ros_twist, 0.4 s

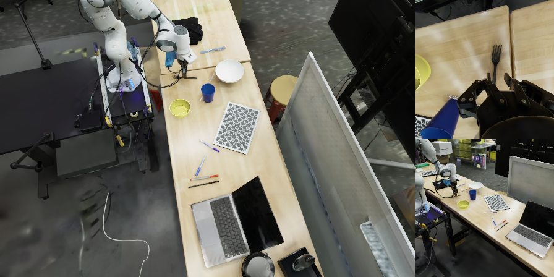R 120 340 32, -1 -1 -100, -96 29 1, 44. Camera 1258 150 1371, -44 13 -89, 28 96 0

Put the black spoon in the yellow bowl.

twist: {linear: {x: -0.005, y: -0.013, z: -0.001}, angular: {x: 0.00, y: 0.00, z: 0.00}}
gripper: {position: 0.045}
